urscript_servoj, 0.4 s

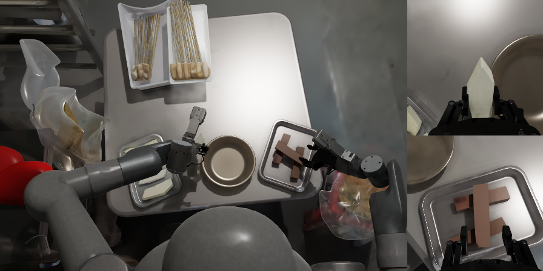R joints -10 46 3 -96 6 25 59, 394 -303 132, 41 53 -74, 80 -60 0, 45. L joints -64 35 98 -98 -116 23 51, 434 67 108, 39 -18 -90, -30 -95 6, 28. Camera 78 29 1347, 30 1 -95, 0 -100 -1
servoj([-0.1741, 0.8034, 0.0438, -1.6756, 0.0982, 0.4290, 1.0258]) # right
rq_move(89) # right
servoj([-1.1205, 0.6085, 1.7119, -1.7137, -2.0271, 0.4066, 0.8868]) # left
rq_move(152) # left

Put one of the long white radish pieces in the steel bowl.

servoj([-0.1743, 0.8174, 0.0328, -1.6760, 0.1185, 0.4279, 1.0110]) # right
rq_move(93) # right
servoj([-1.0018, 0.4189, 1.6437, -1.6333, -1.9731, 0.1997, 1.0585]) # left
rq_move(177) # left
